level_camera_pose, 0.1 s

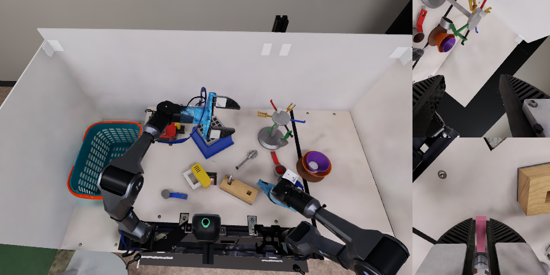R 270 873 228, 16 97 19, -77 0 64, 13. L 95 627 444, 96 27 11, 15 -78 61, 74. Camera 1077, -1 86 50, 100 1 0
R568718307516597519423500564013 L524657361596527511515422561074

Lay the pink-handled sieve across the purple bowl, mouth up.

R569716309516597519424499564000 L524657361596527511515422561075
